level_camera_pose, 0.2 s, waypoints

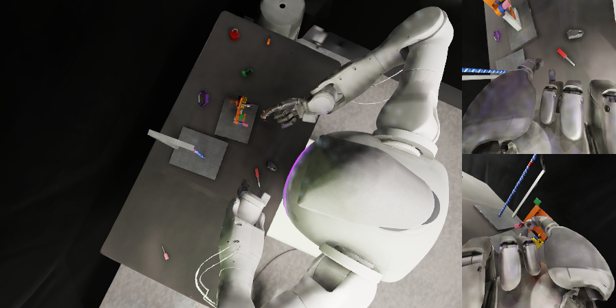R 127 921 231, -88 -21 -42, 15 -98 16, 17, tips -49 -74 197, -47 -98 196, -29 -70 100, -9 -76 95, 8 -85 85. L 62 960 -23, 27 63 73, 11 73 -67, 22, tips -45 81 193, -42 110 192, -23 78 97, -4 79 90, 17 85 83. Camera 1089, 0 100 9, 100 0 0
R532730308412479458515402516017t500500500i500500500m500500500r500500500l500500500 L515740244527563573511573433022t500500500i500500500m500500500r500500500l500500500

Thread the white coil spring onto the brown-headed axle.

R530730310409479465514403521000 L516740244528563573512573433025t500501500i500499500
